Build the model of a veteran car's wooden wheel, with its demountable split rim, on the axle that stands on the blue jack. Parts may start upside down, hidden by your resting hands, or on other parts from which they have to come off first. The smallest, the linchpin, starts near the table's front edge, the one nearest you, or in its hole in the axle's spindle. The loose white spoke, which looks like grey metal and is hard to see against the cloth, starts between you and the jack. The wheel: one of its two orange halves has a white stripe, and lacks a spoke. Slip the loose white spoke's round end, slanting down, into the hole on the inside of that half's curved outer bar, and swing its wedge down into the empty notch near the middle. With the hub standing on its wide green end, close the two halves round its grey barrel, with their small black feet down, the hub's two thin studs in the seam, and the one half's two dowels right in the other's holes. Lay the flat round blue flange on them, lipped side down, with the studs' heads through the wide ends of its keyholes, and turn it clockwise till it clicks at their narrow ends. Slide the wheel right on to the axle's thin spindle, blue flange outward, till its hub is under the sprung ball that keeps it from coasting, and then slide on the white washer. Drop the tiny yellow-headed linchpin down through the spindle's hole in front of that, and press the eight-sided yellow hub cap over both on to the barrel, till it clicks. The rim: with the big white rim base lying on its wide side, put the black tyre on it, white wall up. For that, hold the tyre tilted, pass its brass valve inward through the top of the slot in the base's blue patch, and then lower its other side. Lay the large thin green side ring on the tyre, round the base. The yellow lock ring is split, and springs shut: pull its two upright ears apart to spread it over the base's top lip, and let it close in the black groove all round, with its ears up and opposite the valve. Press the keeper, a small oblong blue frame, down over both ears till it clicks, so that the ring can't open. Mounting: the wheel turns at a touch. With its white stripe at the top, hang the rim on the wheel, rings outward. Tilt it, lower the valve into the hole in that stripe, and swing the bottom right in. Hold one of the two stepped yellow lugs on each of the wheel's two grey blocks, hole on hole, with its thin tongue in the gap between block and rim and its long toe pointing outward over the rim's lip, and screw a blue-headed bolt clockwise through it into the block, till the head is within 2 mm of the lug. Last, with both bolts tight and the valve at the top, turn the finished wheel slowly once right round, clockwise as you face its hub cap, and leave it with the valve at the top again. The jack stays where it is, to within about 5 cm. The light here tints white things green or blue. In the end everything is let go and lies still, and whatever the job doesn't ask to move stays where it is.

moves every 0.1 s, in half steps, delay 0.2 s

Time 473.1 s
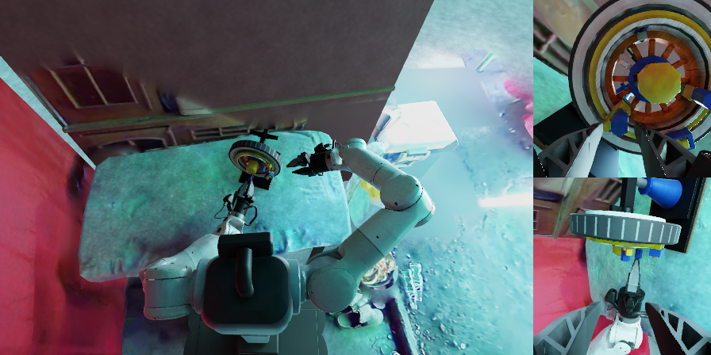C560 R522762412418556514555583494045e590683341 L482804423529499596570432478032e412771311

L501498508
L503496507
L502498510
L502498512
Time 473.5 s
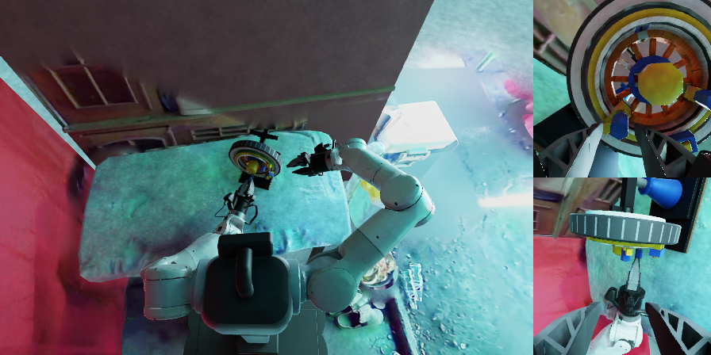C560 R522762412418556514555583494045e590683341 L482804425529499596570432478032e413771312

L502498510
L502496506
L501498504
hold
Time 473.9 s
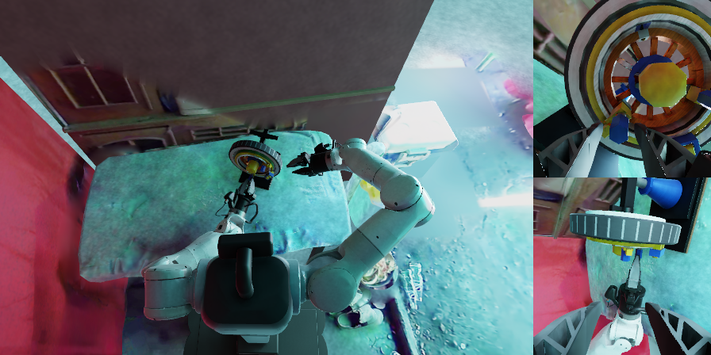C560 R522762412418556514555583494045e590683341 L482804426529499596570432478032e414771313

L501498502500500500475
L501496502500500500475
L501498502500500500487
L498498501500500500491
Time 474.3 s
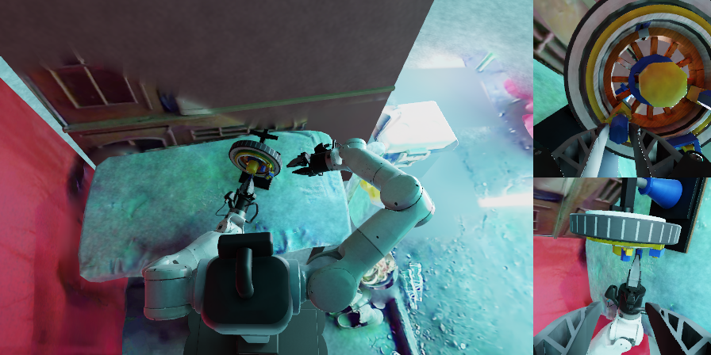C560 R522762412418556514555583494045e590683341 L482804426529499596570432478018e414771313

L498498501500500500491
L500498500500500500491
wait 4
L501500502507500523490
L501500502515500546490
L501498502517500551490
L501498502515498552490
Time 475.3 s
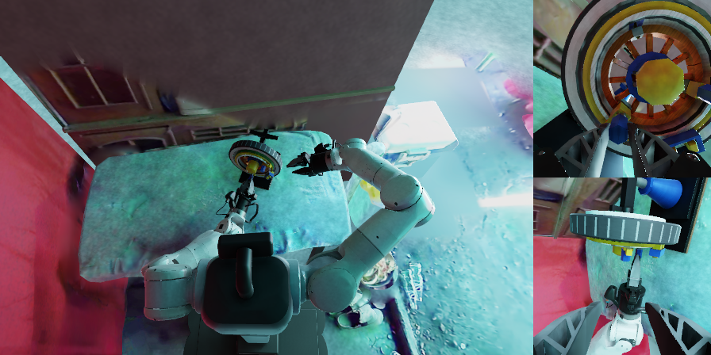C560 R522762412418556514555583494045e590683341 L482804427529500596574437477016e414771314

L501500502515500552490
L501500502515500552490
L501500502516500554490
L501500502515500552490
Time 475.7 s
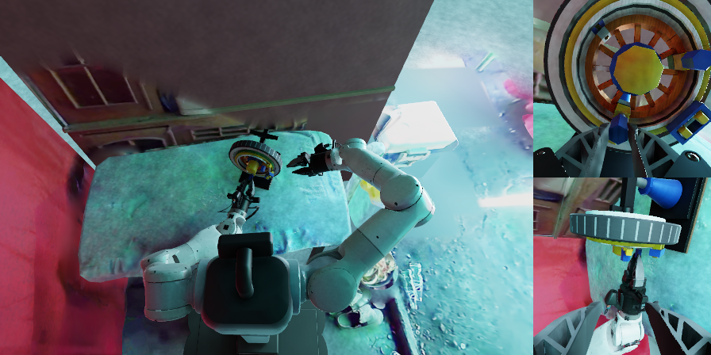C560 R522762412418556514555583494045e590683341 L482804427528499596594479472016e412768318

L501500502515500552490
L501502502515500552490
L503502501516500554490
L501502502516500554490
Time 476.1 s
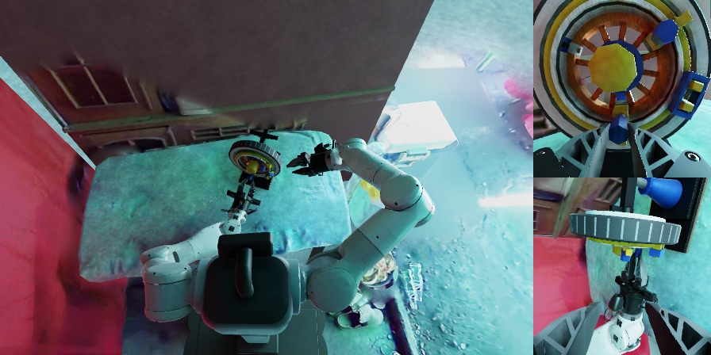C560 R522762412418556514555583494045e590683341 L482804427529499596594520472016e412766321

L501502502515500552490
L501500502515498552490
L501500502516498554490
L501502502516500554490
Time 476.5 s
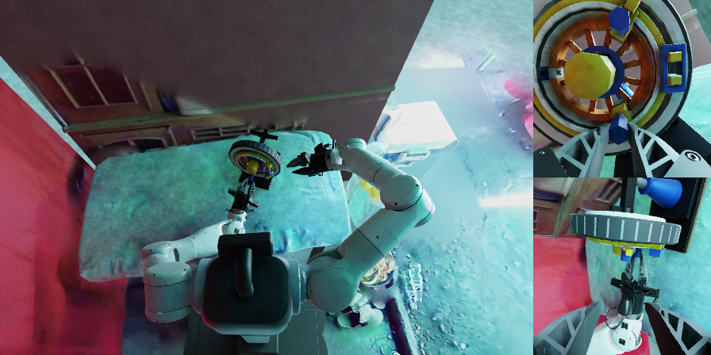C560 R522762412418556514555583494045e590683341 L482804427529499596578558477016e411764325

L501502502515500552490
L501502502515500552490
L501502502515500552490
L503502501515500552490
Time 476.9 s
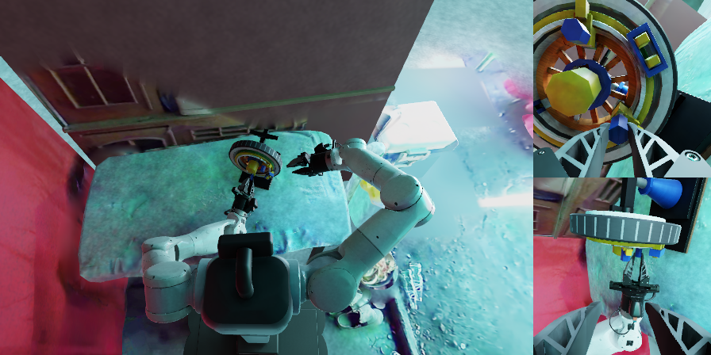C560 R522762412418556514555583494045e590683341 L482804427529499596548586487016e411762328

L503502501516498554490
L503502501516498554490
L501502502513500553490
L501502502513500553490
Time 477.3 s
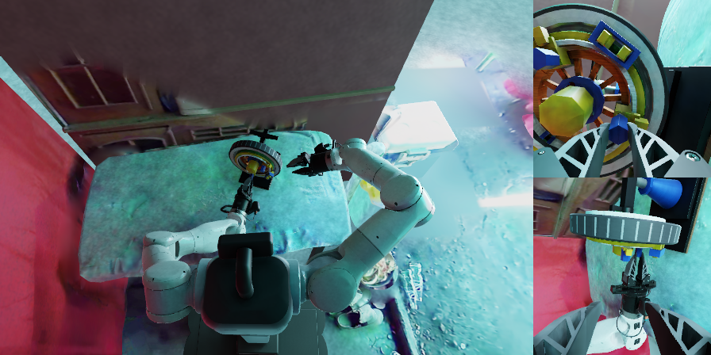C560 R522762412418556514555583494045e590683341 L483804428528498596511599499016e412759332

L501502502515500552490
L501504502516500554490
L501504502516500554490
L501504502515500552490
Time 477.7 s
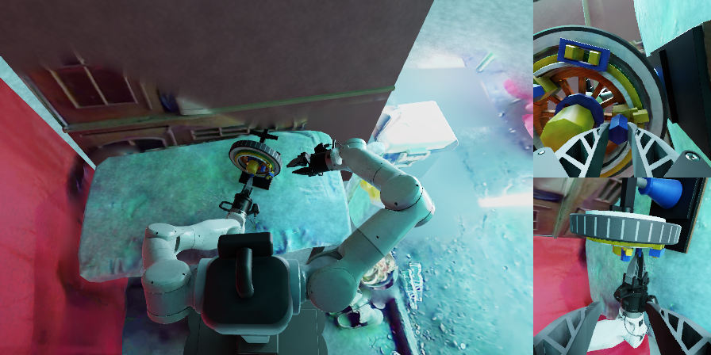C560 R522762412418556514555583494045e590683341 L483804428528499596476597508016e412756337

L501504502514500554490
L501502502514498554490e484532463
L494500502518496559490e485528467
L493500503521496567490e494508489
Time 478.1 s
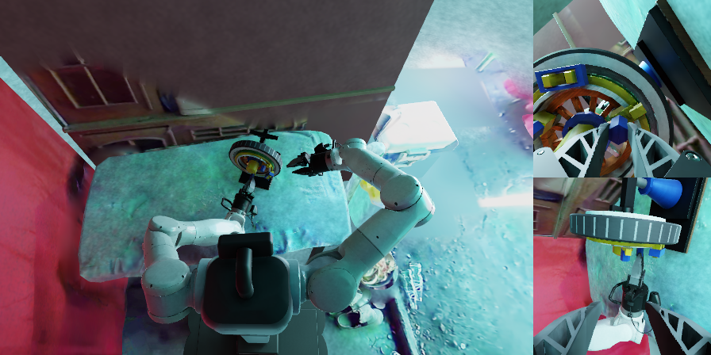C560 R522762412418556514555583494045e590683341 L484804428530499595443580519017e414752341

L493500503522496571490
L493500503522496569490
L497498503520498563490
L501500502517500556490e497498499
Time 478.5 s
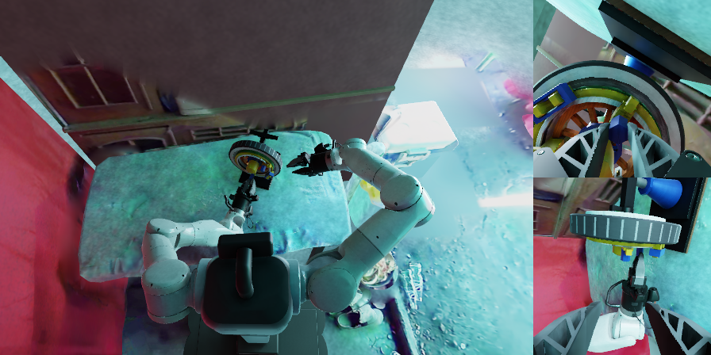C560 R522762412418556514555583494045e590683341 L483804428529499596414544526017e413752340

L503500501516500554490e491512486
L496502501515498550490
L499500503515498552490
L501500502515498552490
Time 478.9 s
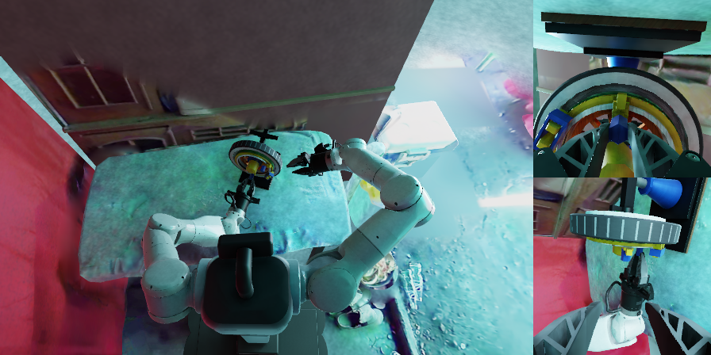C560 R522762412418556514555583494045e590683341 L483804428529499596404500529017e414749343

L503500501515500552490
L503500501516500554490
L503500501516500554490
L503500501515500552490
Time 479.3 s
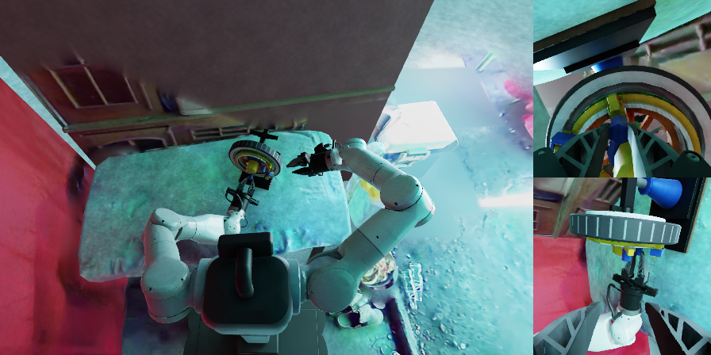C560 R522762412418556514555583494045e590683341 L483804429528499596412460525017e415746346

L503500501515500552490
L503502501516502554490
L503502501516502554490
L503502501516500554490
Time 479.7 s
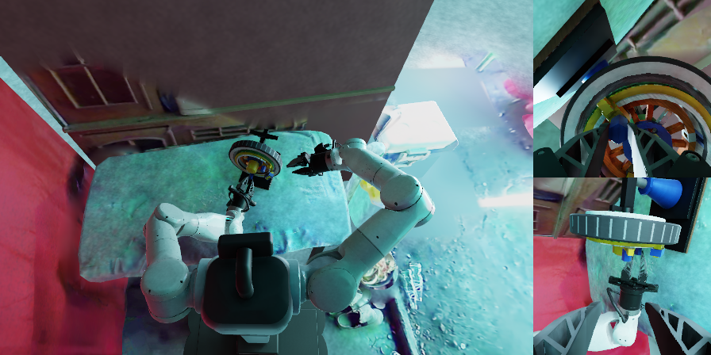C560 R522762412418556514555583494045e590683341 L483804429528499596435426518017e418743349

L504502500515500552490
L504502500515500552490e507492506
L504502500508500531490e501498502
L502502499500500506490
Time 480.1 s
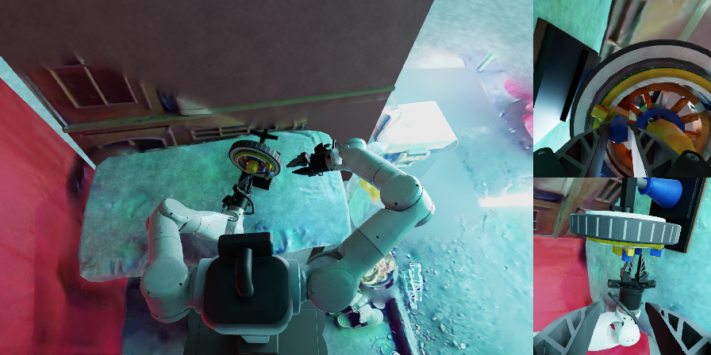C560 R522762412418556514555583494045e590683341 L483804429528498596470405507017e420740351

hold
hold
hold
L500502500500500500514
